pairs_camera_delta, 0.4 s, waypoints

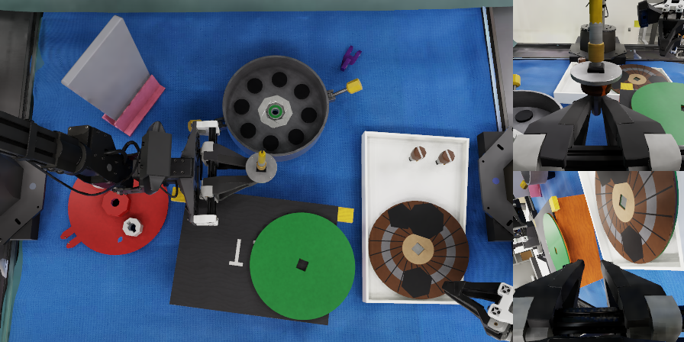R 286 172 665, -73 -33 60, 44 46 78, 16. L 3 3 670, 100 -1 -3, 0 97 -23, 7. Camera 792, -2 -21 -98

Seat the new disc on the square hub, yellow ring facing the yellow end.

R: position x=-107 y=-15 z=+25 rotation rx=+1.4 ry=-6.9 rz=-23.2 grip=+1 | L: position x=+0 y=+0 z=+0 rotation rx=+0.1 ry=+0.0 rz=-0.1 grip=-7
